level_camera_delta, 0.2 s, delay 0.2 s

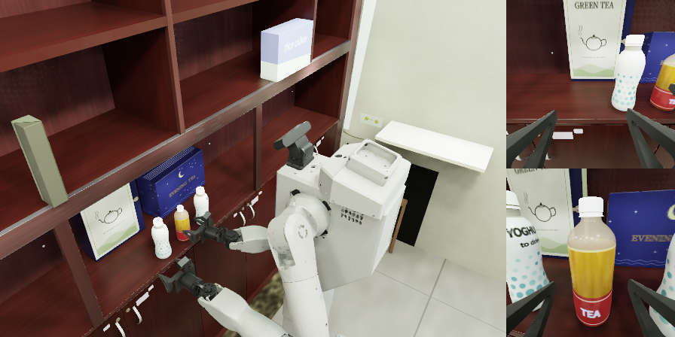R -286 1199 1292, -91 -2 41, 41 1 91, 89. L -333 1184 1026, -81 1 59, 59 0 81, 89. Base. Camera 1292, 0 56 83, 100 0 0

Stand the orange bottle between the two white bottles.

R540495484501500500501 L500500500500500500501 B500500500
